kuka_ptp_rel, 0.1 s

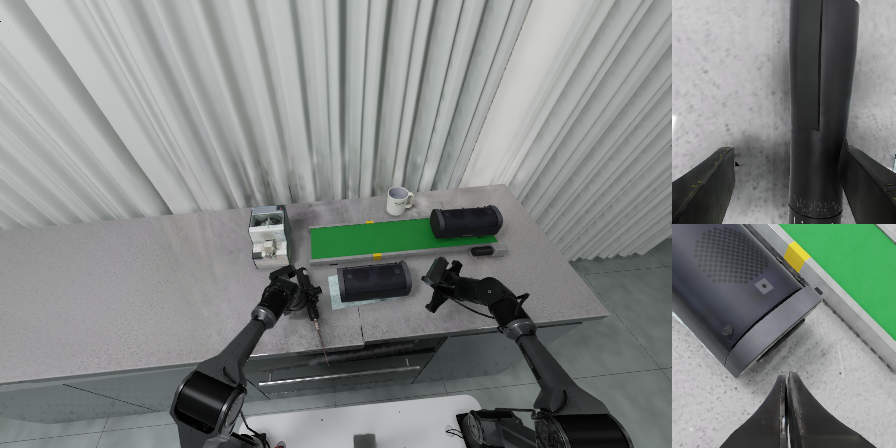R joints -5 75 -54 42 40 -78, 344 -225 123, 60 38 -70, 71 -65 26, 0. L joints -27 95 -70 6 47 -47, 354 152 42, 35 -8 -93, 26 -95 18, 58. Camera -41 48 827, 67 -3 -74, -8 -100 -3

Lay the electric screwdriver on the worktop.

L: PTP_REL {A1 -0.16, A2 -0.58, A3 -1.65, A4 -0.01, A5 2.40, A6 0.69}
L: GRIP(57.9)
